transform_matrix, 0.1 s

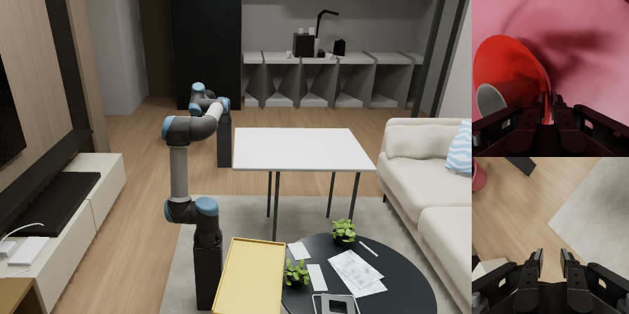R -106 -160 -199, -8 48 -87, 62 -66 -42, 24. L -489 1474 -992, -48 -17 -86, 82 26 -51, 8. Camera 172 -2320 619, -2 89 -45, 100 2 0
right matrix: 0.779 0.623 -0.080 -0.106 0.577 -0.660 0.482 -0.160 0.247 -0.421 -0.873 -0.199; gripper: 0.024
left matrix: -0.310 0.818 -0.484 -0.489 0.951 0.257 -0.174 1.474 -0.018 -0.514 -0.857 -0.992; gripper: 0.008

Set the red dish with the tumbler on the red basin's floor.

right matrix: 0.777 0.624 -0.080 -0.106 0.578 -0.659 0.481 -0.160 0.248 -0.420 -0.873 -0.199
left matrix: -0.308 0.819 -0.485 -0.489 0.951 0.254 -0.176 1.473 -0.020 -0.515 -0.857 -1.001; gripper: 0.000
